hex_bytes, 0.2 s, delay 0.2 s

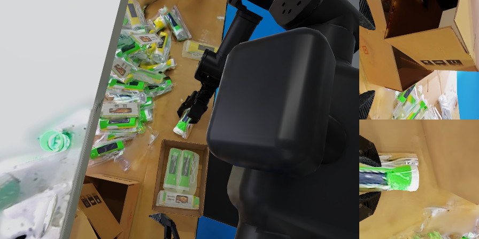R 26 1041 246, -36 88 -31, -86 -19 48, 42. L -130 806 -167, -72 58 39, 46 -2 89, 95. Camera 1065, 0 97 23, 100 0 0

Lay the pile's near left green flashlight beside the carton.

80F80B8077E88217FA534800800800800800800000
